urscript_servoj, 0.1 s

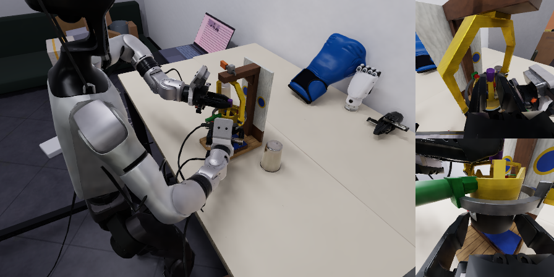R joints -31 -36 47 15 41 -22 14, 344 -19 84, 66 75 -1, 75 -66 1, 74. L joints -80 55 -102 -17 -76 -28 29, 345 -8 167, 74 -67 -11, -67 -74 0, 15. Camera -11 -546 585, 36 67 -65, 88 -48 -1
servoj([-0.5340, -0.6208, 0.8164, 0.2550, 0.7224, -0.3801, 0.2357]) # right
rq_move(25) # right
servoj([-1.3886, 0.9672, -1.7787, -0.2946, -1.3272, -0.4826, 0.5086]) # left
rq_move(209) # left

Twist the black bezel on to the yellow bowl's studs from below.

servoj([-0.5352, -0.6376, 0.8125, 0.2259, 0.7300, -0.3657, 0.2307]) # right
rq_move(154) # right
rq_move(255) # left
